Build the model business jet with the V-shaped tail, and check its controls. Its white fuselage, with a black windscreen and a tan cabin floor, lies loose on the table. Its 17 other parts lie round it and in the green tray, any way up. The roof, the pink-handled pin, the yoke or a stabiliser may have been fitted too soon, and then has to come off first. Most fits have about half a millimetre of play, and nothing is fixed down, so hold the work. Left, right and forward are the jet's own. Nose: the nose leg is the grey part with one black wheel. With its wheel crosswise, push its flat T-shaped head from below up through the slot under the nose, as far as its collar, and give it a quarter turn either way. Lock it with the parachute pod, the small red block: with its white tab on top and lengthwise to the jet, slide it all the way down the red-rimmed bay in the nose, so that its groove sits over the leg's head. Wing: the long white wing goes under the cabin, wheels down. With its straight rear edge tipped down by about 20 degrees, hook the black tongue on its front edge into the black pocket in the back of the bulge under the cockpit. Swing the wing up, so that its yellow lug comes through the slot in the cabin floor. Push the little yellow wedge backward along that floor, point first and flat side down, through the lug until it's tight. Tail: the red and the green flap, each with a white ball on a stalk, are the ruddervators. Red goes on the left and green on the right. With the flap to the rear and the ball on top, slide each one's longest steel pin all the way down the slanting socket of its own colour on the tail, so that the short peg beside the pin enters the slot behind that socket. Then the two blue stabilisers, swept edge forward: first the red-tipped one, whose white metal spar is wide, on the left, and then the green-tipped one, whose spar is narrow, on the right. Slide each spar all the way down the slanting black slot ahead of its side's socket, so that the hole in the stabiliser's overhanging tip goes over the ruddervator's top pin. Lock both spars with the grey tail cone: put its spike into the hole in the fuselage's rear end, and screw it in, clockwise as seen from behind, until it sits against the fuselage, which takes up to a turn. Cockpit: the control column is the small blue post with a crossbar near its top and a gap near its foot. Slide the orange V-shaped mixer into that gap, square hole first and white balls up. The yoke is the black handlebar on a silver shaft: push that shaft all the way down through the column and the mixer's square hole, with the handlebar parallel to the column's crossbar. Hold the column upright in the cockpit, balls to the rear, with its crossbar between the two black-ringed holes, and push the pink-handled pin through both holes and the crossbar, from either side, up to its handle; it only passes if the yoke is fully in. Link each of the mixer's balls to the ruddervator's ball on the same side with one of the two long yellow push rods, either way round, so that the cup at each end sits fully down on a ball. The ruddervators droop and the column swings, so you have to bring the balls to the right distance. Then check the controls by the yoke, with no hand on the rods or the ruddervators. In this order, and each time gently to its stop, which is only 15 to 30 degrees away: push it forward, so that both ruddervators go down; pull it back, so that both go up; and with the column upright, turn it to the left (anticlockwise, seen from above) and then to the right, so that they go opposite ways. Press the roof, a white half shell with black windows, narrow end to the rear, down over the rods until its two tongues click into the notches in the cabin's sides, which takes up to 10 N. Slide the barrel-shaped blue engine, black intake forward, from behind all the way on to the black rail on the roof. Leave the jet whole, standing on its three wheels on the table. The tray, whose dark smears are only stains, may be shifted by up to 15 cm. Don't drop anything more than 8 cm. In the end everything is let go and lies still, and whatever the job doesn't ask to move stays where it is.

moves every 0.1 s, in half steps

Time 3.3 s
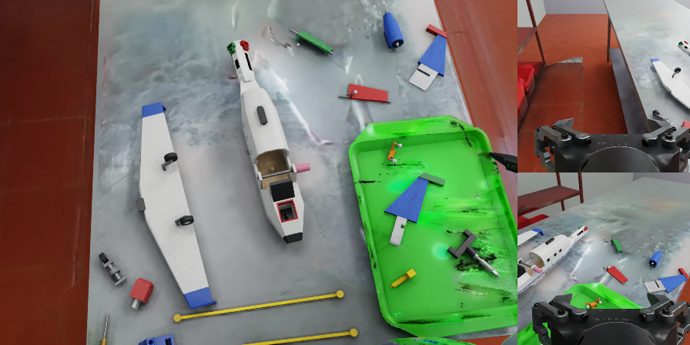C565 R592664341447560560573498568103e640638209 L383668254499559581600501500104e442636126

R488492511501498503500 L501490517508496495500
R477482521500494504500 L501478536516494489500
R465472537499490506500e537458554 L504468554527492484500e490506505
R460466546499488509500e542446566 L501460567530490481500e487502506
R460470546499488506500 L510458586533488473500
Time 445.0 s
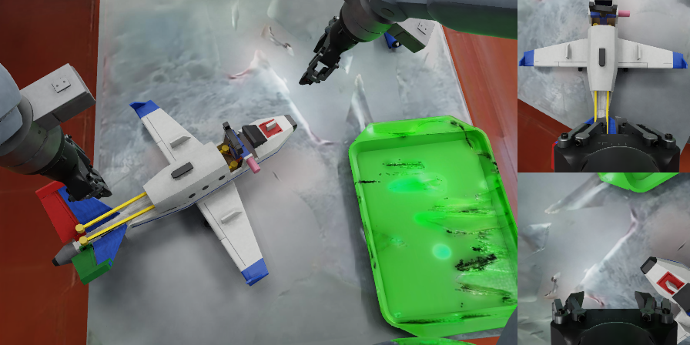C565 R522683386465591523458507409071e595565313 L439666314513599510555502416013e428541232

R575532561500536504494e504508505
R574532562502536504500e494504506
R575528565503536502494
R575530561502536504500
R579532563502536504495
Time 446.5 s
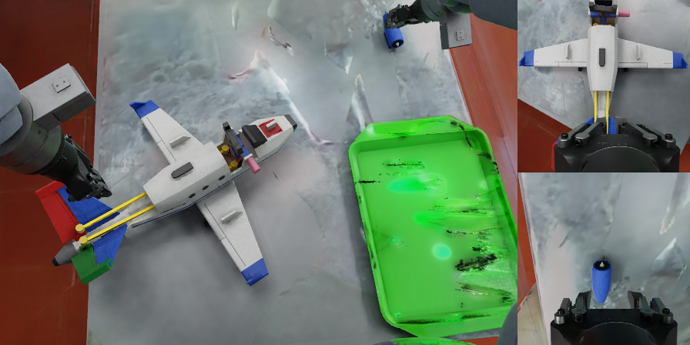C565 R574704429490586551402500480052e596585323 L439666314513599510555502416013e428541232

R522508521502510501500
R507502511
R502500504
hold
hold
R499524502
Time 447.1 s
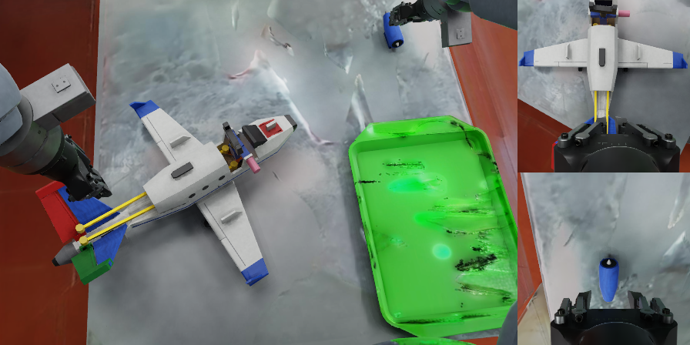C565 R575705431491585552402500483052e596587324 L439666314513599510555502416013e428541232

R501546503
R501562506
R497558512
R497540517
R498526515
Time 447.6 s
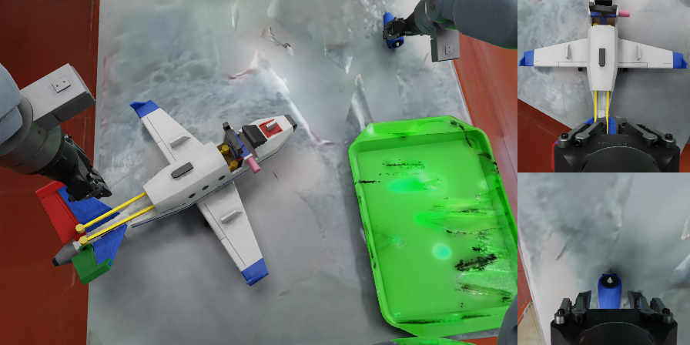C565 R575718432491585551402500483052e592595328 L439666314513599510555502416013e428541232

R500510512
R497502505
R499500502500502500460
R499500502500502500460
R497500501500500500460
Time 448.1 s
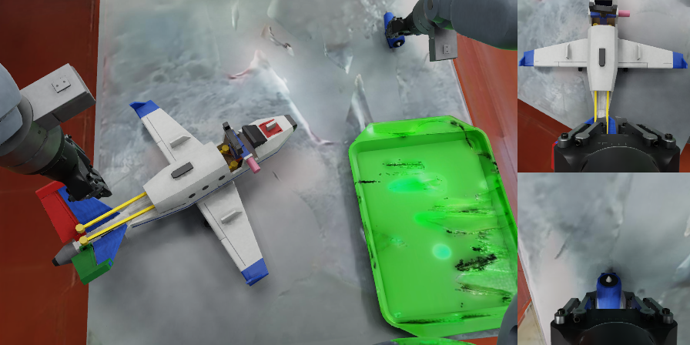C565 R575718433491585552401500484034e591596328 L439666314513599510555502416013e428541232

R497500501500500500467
R497500501500500500467
R497500501500498500467
hold
hold
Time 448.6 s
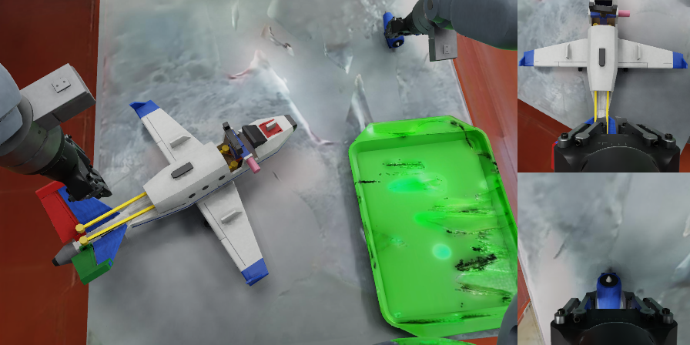C565 R575718433491585552401499483034e591596328 L439666314513599510555502416013e428541232

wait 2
R500486500
R500472500
R485454498500496500490
R474448489499494502490
R448456477498486503490
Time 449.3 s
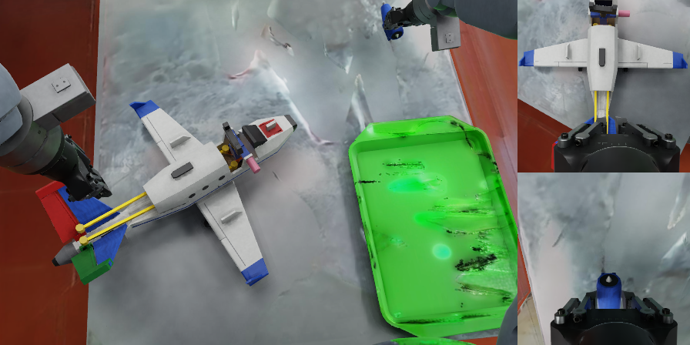C565 R571709432488585551402499479034e592590327 L439666314513599510555502416013e428541232

R432468470497480505490
R422480463495478504490
R420480467495478504490e478470498
R418478466495476504490
R424478467496476502490
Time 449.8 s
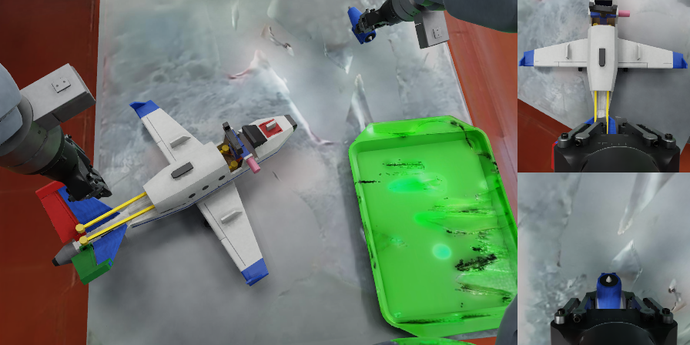C565 R550703424475587543409495458034e588582325 L439666314513599510555502416013e428541232

R411476457497474505490
R399474447497470505490
R376468430496460507490
R361464416495454508490e456460491
R357464411493454507490e446460492
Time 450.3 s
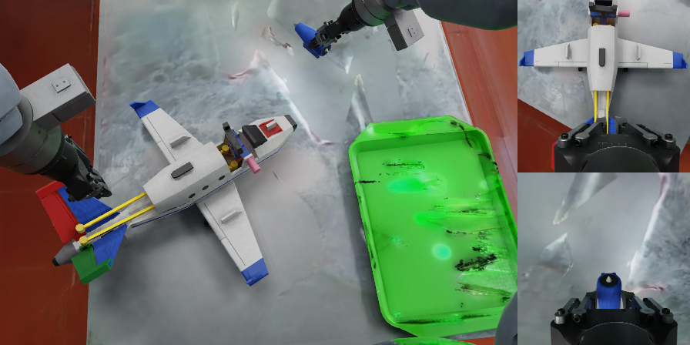C565 R523697409459586529427488433034e582576324 L439666314513599510555502416013e428541232

R362464412494452506490
R363464413496452507490
R363464413496454507490
R379466406497454505490
R397468401500454504490e447472486
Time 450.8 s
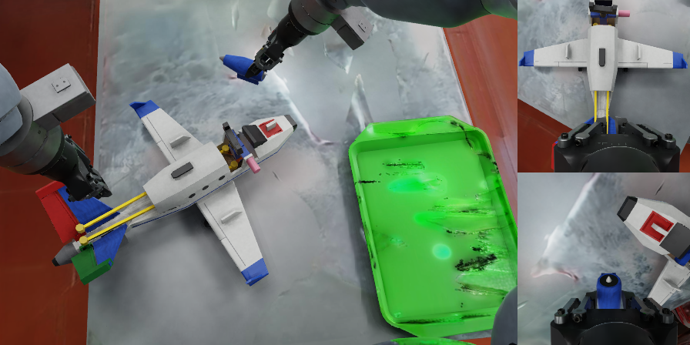C565 R491688386448585506462482409034e569570322 L439666314513599510555502416013e428541232

R401468387501450506490e447468483
R398470376501446506490
R402470378500448504490
R406470385500450504490
R417480387507448504490
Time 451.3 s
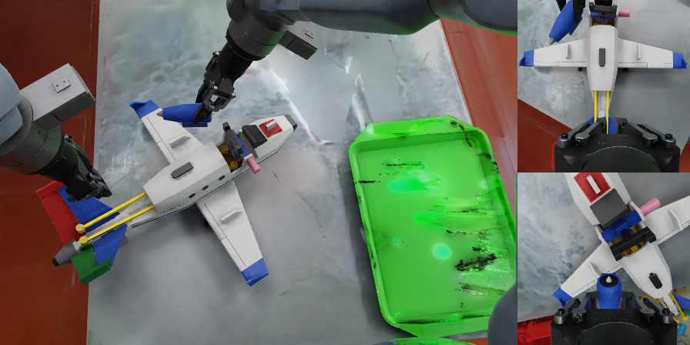C565 R466682357448583482507483402034e556565319 L439666314513599510555502416013e428541232

R425488385513444506490
R431498375516442505490e467494489
R434504375518440504490e466500493
R452516399513452506490
R472526428510464504490
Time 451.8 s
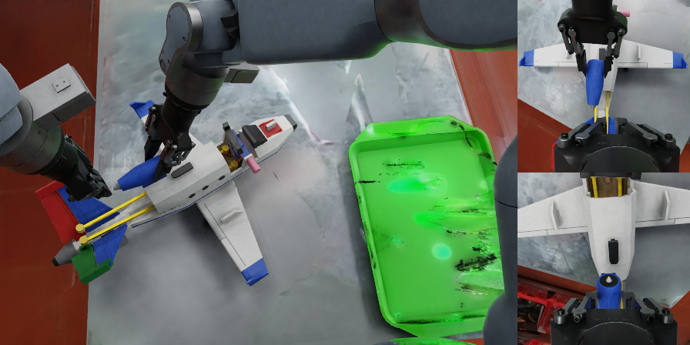C565 R451683331456585471552498415034e547564316 L439666314513599510555502416013e428541232

R500528474506484501490
R509520494e530528528
R511512502e534528528
hold
R497498493
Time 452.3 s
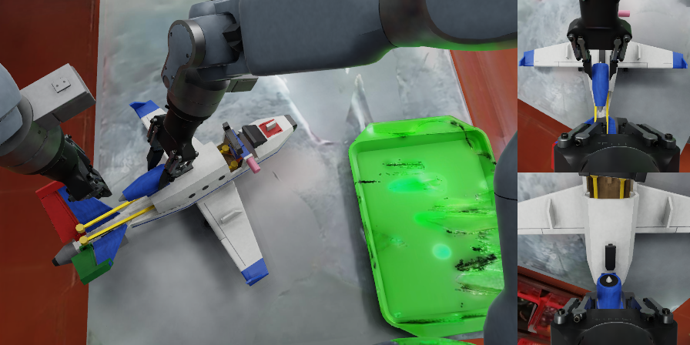C565 R452686330457585471556500417034e549567319 L439666314513599510555502416013e428541232

hold
hold
R502500497
R506500499
R507500500500502500490
R508498503e530518516
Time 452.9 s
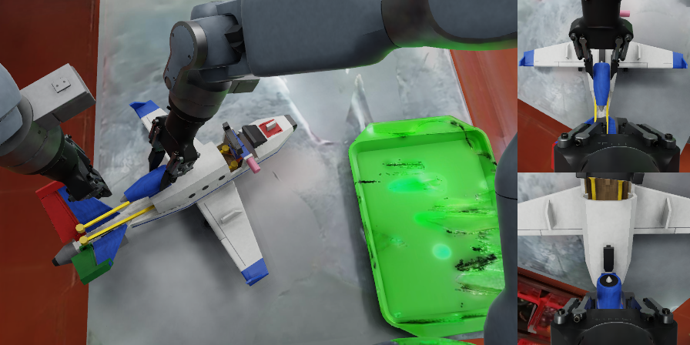C565 R453686330457585471556500417034e550567319 L439666314513599510555502416013e428541232

R506498501e527518517
hold
R499500494
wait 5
R505500503
R509500508499502497490
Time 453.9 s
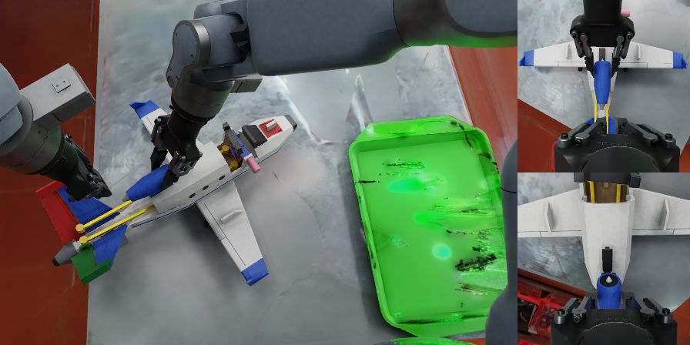C565 R454686330457585471555499417034e553570321 L439666314513599510555502416013e428541232

R511500512
R512498515e526514511
R516498517e531518515
R516502517
R517502518
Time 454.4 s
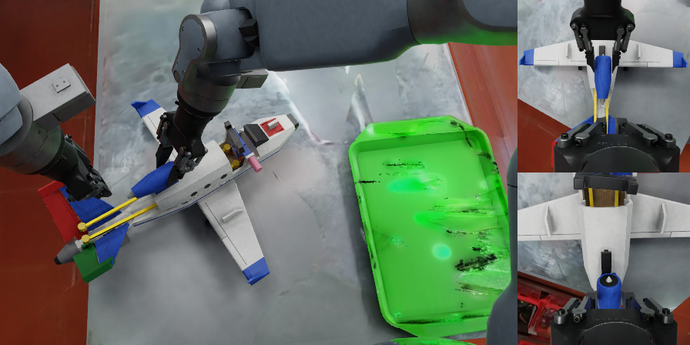C565 R456685331457585470555499417034e557572323 L439666314513599510555502416013e428541232

R519504519
R521504520
R524504522e525508506
R524504522e526510507
R522506521
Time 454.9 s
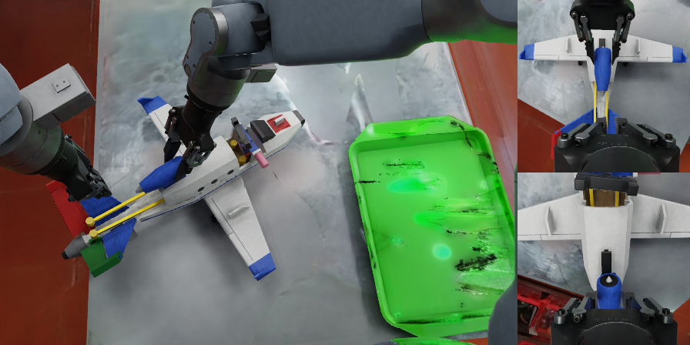C565 R459685333457585470555499417034e561573324 L439666314513599510555502416013e428541232

R520506517
R522506518
R523506519
R523506519
R520506517
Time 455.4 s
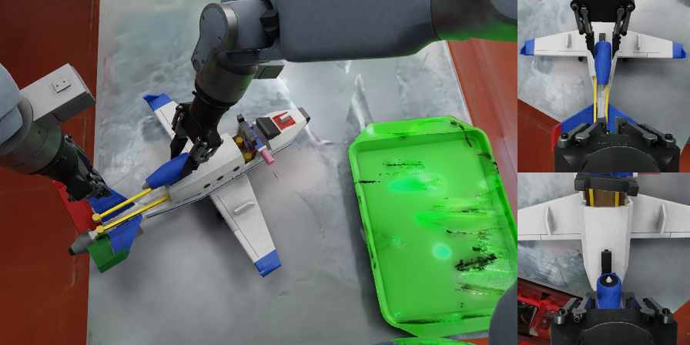C565 R461685335456585470555499417034e563573324 L439666314513599510555502416013e428541232

R513506513
R511504512
R511504512
R511506512
R511506512
R511504512
R511504512
R510506511
R510506511
R510506511
R510504511
R510504511
R510504511
R508504510
R508504510
R508504510
R508504510
R508504510
R506502509
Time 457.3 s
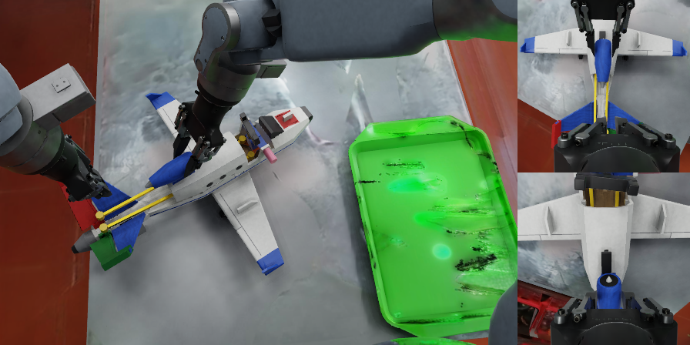C565 R462686336457585470555499417034e563573324 L439666314513599510555502416013e428541232

R505502508
R503502507
R501500506
R501500506
R501500506
R501500506
R501502506
R502500504
R502500504
R502500504
R501500503
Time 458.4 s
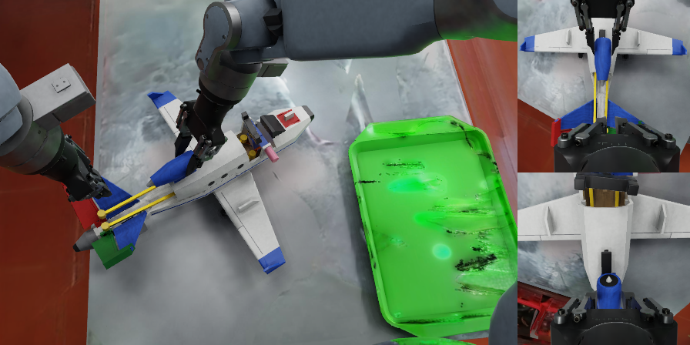C565 R463686336457585471555499416034e564573324 L439666314513599510555502416013e428541232

hold
R496500502
R493500503501502503490
R493500503
R493498496
R493498493
R493498493
R493498493
R493498493
R493498493
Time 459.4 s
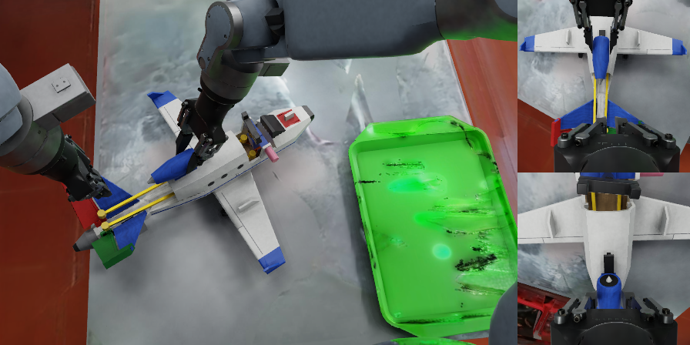C565 R463686338456586472554500416034e564573324 L439666314513599510555502416013e428541232

R494498494
R496498495
R498498496
R498498496
R498498496
hold
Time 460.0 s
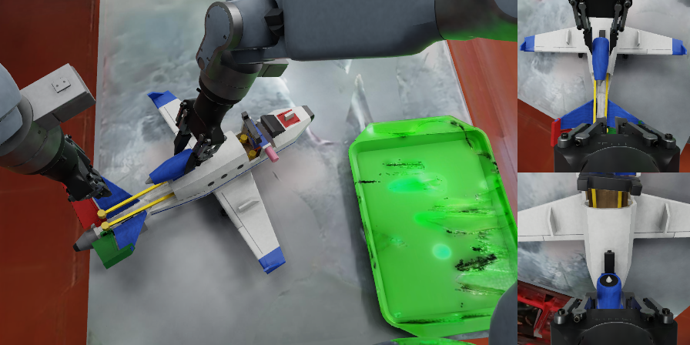C565 R462686337456585472554500416034e564573324 L439666314513599510555502416013e428541232

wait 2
R501502498
R503502499
R504502500
R507502504
R507500507
R509500508
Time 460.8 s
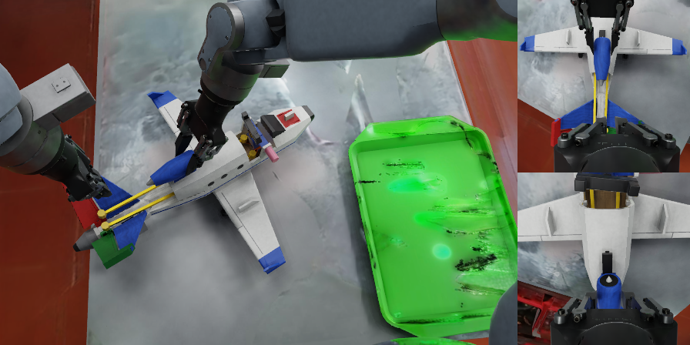C565 R463686337456585471554499416034e564573324 L439666314513599510555502416013e428541232

R506500506
R504500505
R504500505
R504500505
R502500504
hold
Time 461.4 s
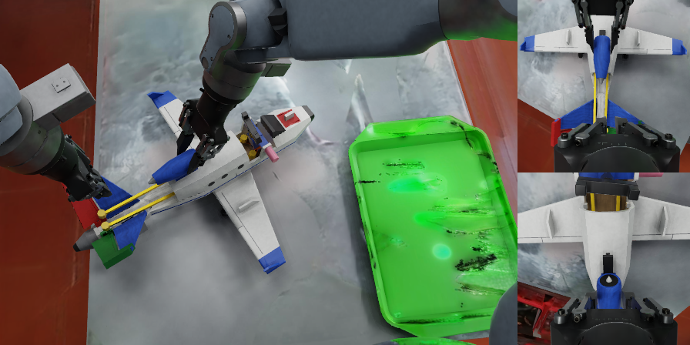C565 R464686337456585471554500416034e565573324 L439666314513599510555502416013e428541232

hold
R504500505
R507500507
R511500509
R509500508
R509500508
R509500508
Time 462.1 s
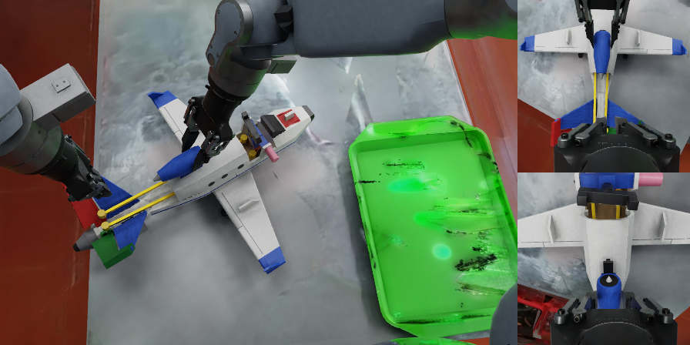C565 R466686339456585471554500416034e566573324 L439666314513599510555502416013e428541232

R511500509
R509500508
R506500506
R502500504
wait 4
R502500504
R506500506
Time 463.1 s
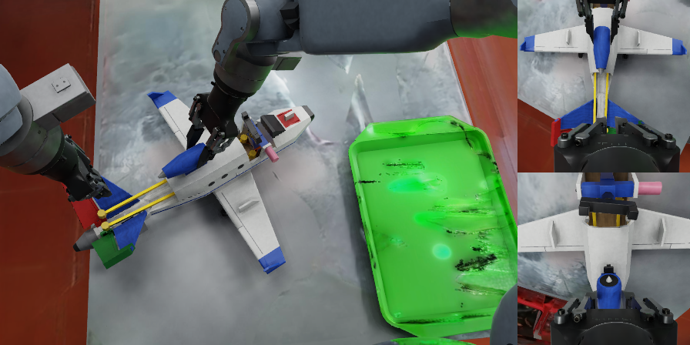C565 R468686340456585471554500416034e568574324 L439666314513599510555502416013e428541232

R507500507
R507500507
R510500506
R510500506
R508500505
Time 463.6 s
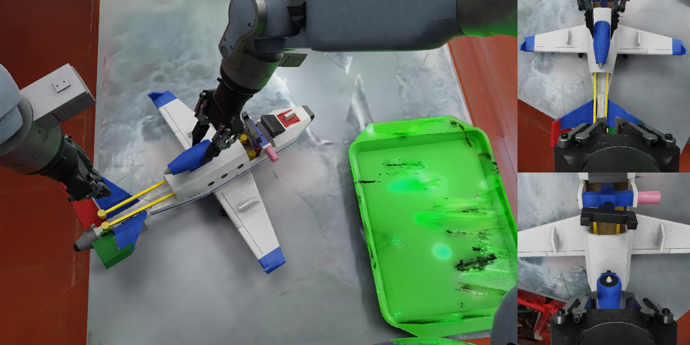C565 R470686342456585471554500416034e569574324 L439666314513599510555502416013e428541232

R508500505
R508500505
R507500507
R504500505
R505502503
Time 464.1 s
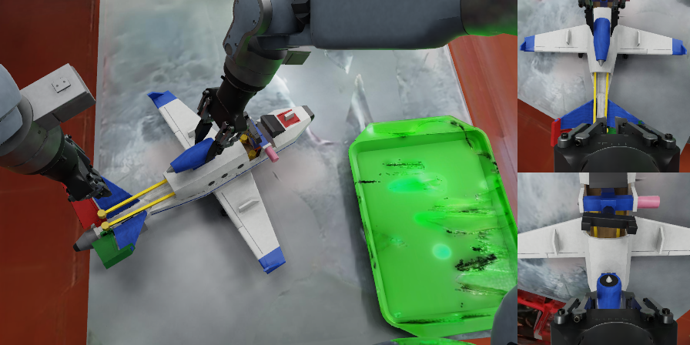C565 R471686343456585471554500416034e570574324 L439666314513599510555502416013e428541232

R503502502
R503502502
R503502502
R503502502
R503502502
R503502502
R503502502
R503502502
R503502502
R503502502
hold
R500502500
R499500497
R499500497500500500516
R499500497500500500516
R498500496500500500514
R489494491499498502505
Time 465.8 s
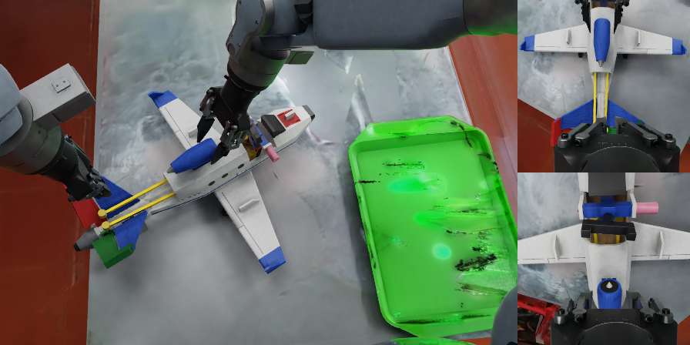C565 R473687344457586472553500415048e571573324 L439666314513599510555502416013e428541232

R490494489
R489494491
R489494491
R498474496
R508454503
R514400511
R518362513
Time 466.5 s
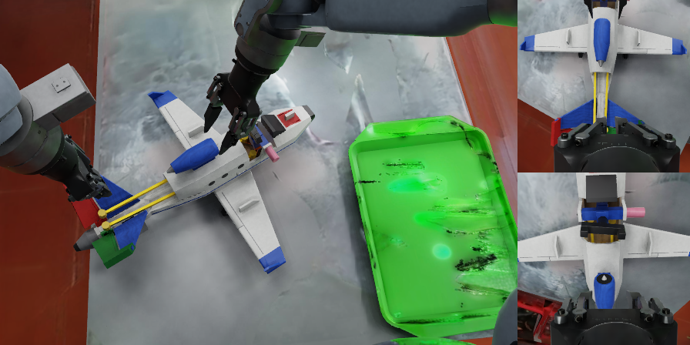C565 R477675345458586471554498416048e574569321 L439666314513599510555502416013e428541232

R505364515e517436454
R497394508e503448462
R498436499
R494456499
R493478493
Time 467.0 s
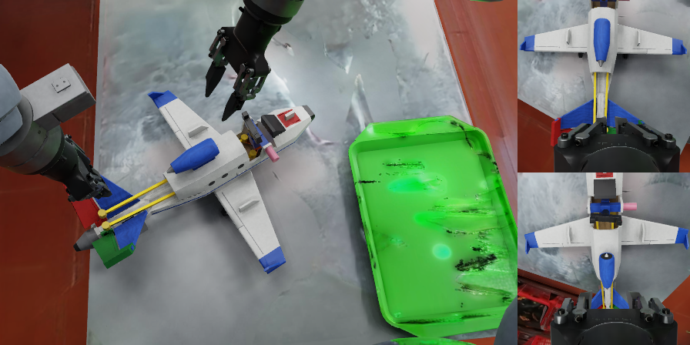C565 R480655348457586472554499416048e577559314 L439666314513599510555502416013e428541232

R490488494
R491494492
R491494492
R491494492
R491494492
R491494492
R490496494
R493498496
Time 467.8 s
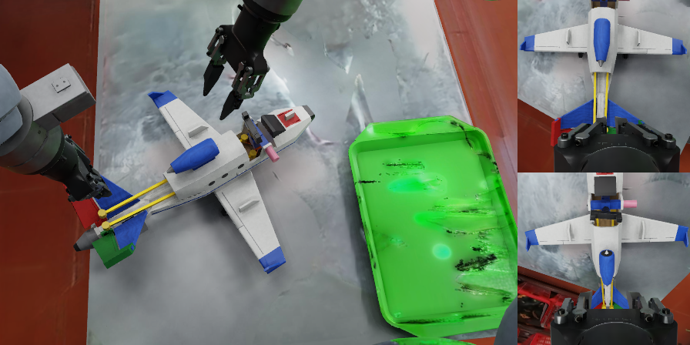C565 R479654347456585472554500416048e577559314 L439666314513599510555502416013e428541232

R497498498
hold
hold
R497500498
R497500498
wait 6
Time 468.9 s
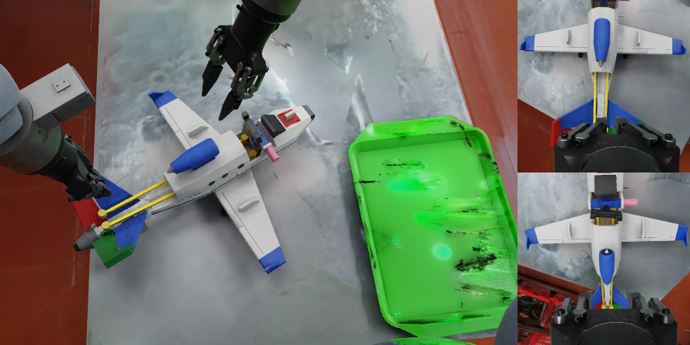C565 R478654347456585471554500416048e577559314 L439666314513599510555502416013e428541232

hold
hold
hold
hold
hold
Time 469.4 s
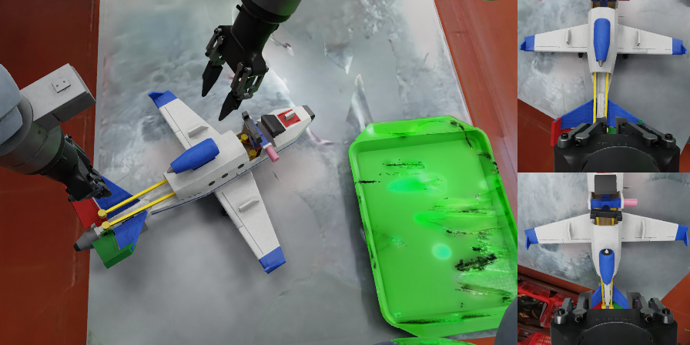C565 R478654347456585471554500416048e577559314 L439666314513599510555502416013e428541232

hold
hold
hold
hold
hold
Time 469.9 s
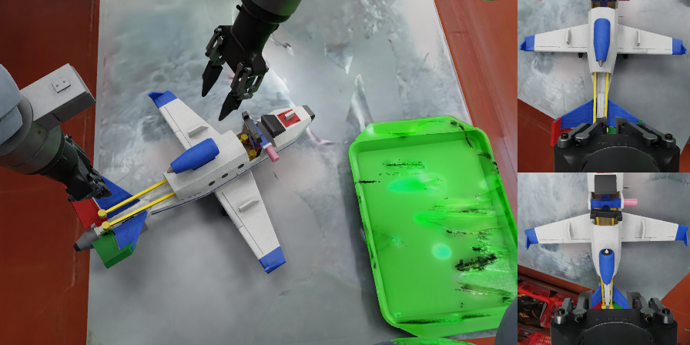C565 R478654347456585471554500416048e577559314 L439666314513599510555502416013e428541232

done
